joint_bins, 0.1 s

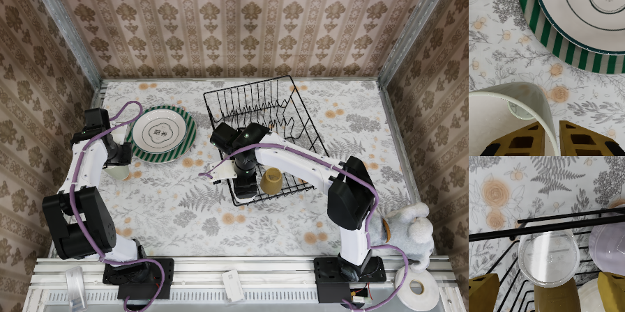R joints 53 111 97 -70 0 -47, 237 6 135, 6 8 -100, 99 16 7, 73. L joints 14 84 61 -45 3 13, 322 375 123, 35 3 -94, 0 -100 -3, 6. Camera -164 24 992, 49 0 -87, 0 -100 0

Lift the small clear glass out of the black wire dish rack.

128 133 128 128 128 128 198 128 131 128 128 128 129 0
